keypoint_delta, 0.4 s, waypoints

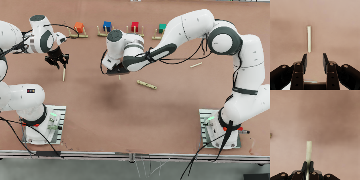R -81 1076 595, -1 100 2, -99 -1 -12, 8. L -430 1065 623, 4 98 -18, 100 -2 9, 36. Camera 1169, 1 91 40, 100 -2 0

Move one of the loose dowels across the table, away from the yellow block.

R448519482493501493508501496 L491498489499501500490499498
